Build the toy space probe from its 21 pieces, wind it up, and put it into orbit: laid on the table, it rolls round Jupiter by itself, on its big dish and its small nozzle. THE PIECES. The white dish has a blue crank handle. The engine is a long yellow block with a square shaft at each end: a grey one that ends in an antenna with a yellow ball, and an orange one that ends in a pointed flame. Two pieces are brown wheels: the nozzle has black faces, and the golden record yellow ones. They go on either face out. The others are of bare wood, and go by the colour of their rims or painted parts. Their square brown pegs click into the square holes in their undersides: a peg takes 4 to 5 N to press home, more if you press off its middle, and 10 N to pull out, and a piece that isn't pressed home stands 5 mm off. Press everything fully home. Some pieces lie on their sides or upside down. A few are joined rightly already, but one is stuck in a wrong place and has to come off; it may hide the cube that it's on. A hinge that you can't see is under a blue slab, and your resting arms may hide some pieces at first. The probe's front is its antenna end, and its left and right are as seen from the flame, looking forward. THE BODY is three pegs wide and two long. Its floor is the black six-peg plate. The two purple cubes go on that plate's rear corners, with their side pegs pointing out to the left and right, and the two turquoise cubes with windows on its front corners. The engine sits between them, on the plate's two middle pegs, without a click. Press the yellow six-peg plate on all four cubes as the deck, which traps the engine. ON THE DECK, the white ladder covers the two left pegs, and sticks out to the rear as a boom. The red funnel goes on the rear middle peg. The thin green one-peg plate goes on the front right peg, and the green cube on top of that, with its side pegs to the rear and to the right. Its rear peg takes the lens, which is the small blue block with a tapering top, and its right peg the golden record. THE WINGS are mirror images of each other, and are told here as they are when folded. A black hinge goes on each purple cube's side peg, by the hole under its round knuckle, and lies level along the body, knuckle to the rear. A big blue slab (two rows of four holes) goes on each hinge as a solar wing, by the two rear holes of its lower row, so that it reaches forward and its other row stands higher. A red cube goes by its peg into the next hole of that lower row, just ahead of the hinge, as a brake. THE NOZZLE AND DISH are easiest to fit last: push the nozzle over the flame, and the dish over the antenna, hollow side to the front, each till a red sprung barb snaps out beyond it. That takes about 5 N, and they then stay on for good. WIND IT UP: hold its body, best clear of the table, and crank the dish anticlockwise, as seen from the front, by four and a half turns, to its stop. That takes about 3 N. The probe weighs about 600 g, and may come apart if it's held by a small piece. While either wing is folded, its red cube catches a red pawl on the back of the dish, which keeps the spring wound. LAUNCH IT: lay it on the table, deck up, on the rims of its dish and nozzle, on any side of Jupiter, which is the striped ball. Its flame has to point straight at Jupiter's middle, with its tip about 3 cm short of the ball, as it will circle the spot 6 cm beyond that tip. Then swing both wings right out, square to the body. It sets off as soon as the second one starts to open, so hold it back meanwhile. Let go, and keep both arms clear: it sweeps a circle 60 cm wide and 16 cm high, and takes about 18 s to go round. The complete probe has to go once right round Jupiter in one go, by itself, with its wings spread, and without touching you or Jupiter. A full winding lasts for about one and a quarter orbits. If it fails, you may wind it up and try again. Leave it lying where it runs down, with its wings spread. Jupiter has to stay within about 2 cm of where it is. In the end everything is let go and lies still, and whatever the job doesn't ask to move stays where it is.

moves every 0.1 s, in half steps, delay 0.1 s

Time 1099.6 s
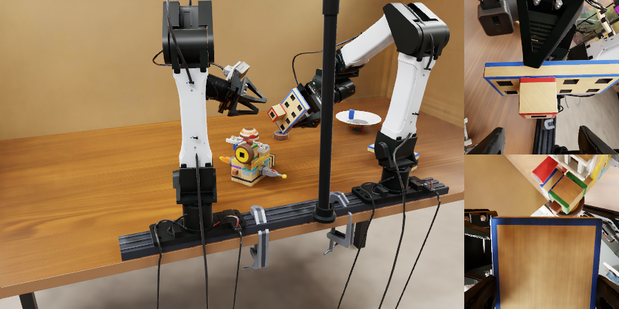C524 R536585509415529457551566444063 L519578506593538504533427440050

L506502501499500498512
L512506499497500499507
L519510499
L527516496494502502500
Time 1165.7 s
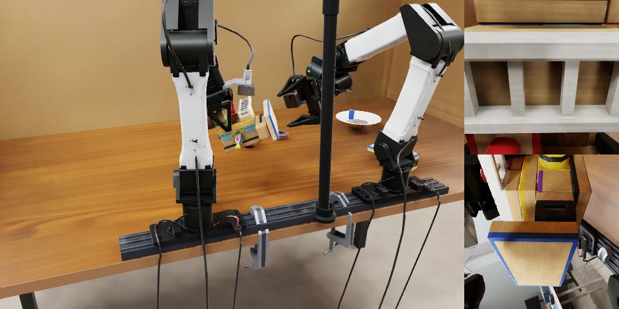C524 R533579501417530453536593497083 L499588499537593496494499400063

R503470522539500507500
R504470527549502505500
R505474535557502502500
R505478543559502498500
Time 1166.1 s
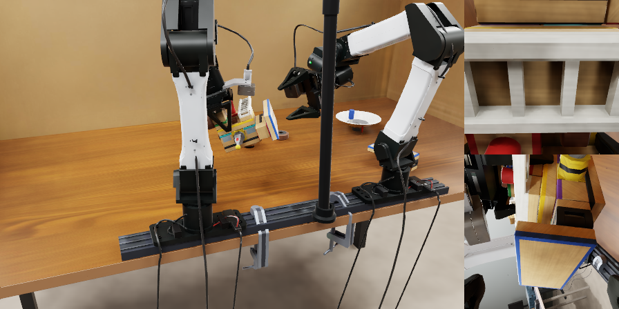C524 R533574503416534457532594511083 L499588499537593496494499400063

R505486554562500494500
R504492560562500492500
R504500570563500489500
R504508577560500486500
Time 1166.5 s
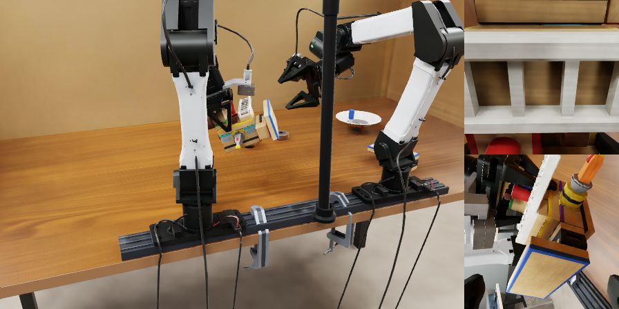C524 R533570510416544467532588536083 L499588499537593496494499400063

R507514585558498482500
R509514588559498479500
R511518591557496478500
R514518595557494473500
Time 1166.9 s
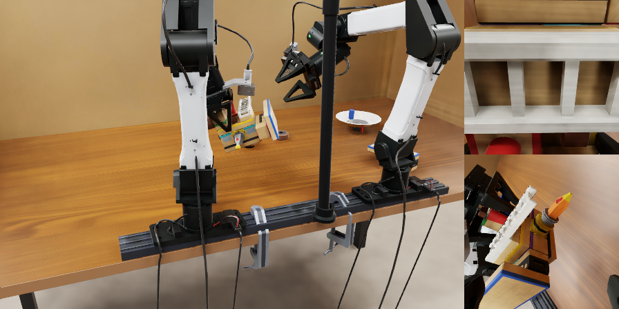C524 R533571521420556479537573557083 L499588499537593496494499400063

R517522600556494472500
R519526603555492470500
R519520574540494477500
R519522574538494474500
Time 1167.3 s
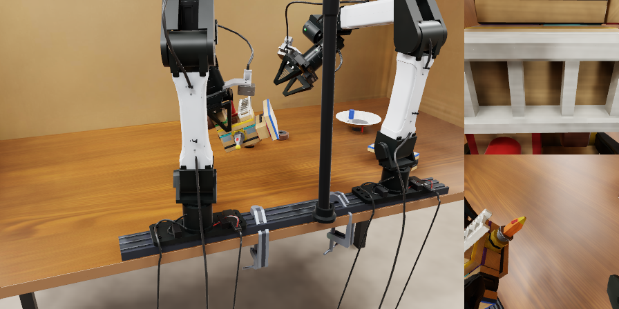C524 R534573533426567490541556572083 L499588499537593496494499400063

R521524580539494471500
R518520573534494475500
R523528576531494471500
R526532584533492470500
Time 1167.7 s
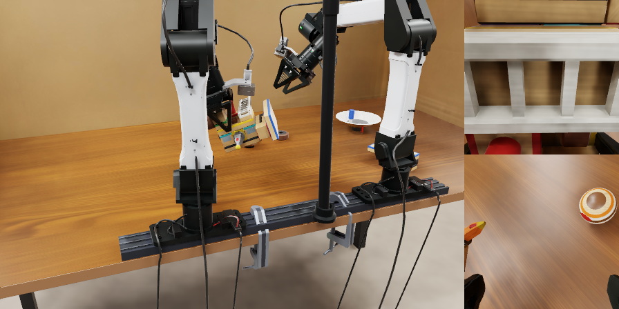C524 R535577545435576499543538582083 L499588499537593496494499400063

R524528578530492473500
R528538577527492469500
R529540582527490469500
R528542580525490469500
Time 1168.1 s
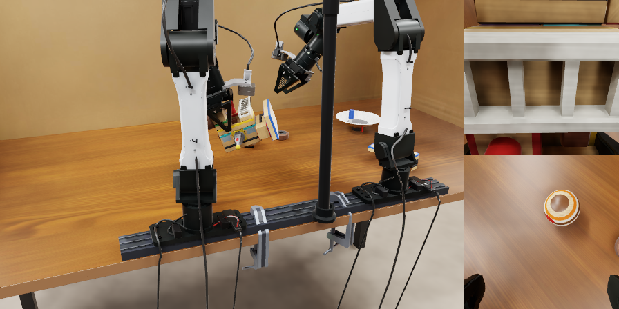C524 R537581554442582505543525587083 L499588499537593496494499400063

R531552578522490468500
R530556576519490468500
R532558575518490466500
R531564571515490468500
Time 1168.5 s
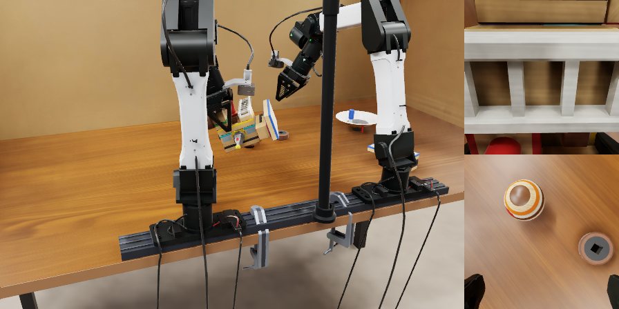C524 R539590566454588509540511591083 L499588499537593496494499400063

R530564562511490470500
R527560554509490474500
R524546546509492477500
R521536539508494480500
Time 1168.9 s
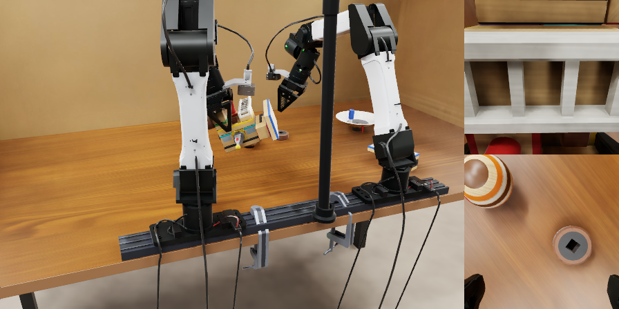C524 R542600573464593509536505593083 L499588499537593496494499400063

R520530533509496484500
R519528528505496487500
R516528528504498488500
R516526528504498488500
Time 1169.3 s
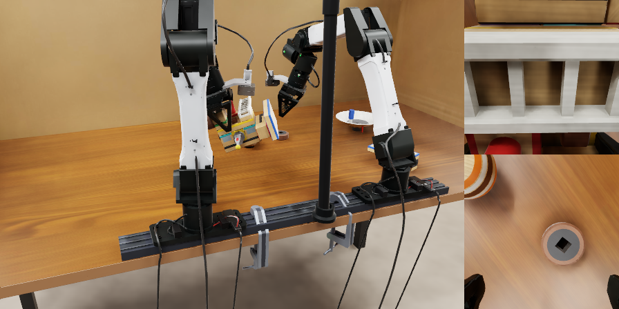C524 R543605575469595508533503594083 L499588499537593496494499400063

R516522523505498489500
R516520523505498489500
R516518523505500489500
R515520522505500489500
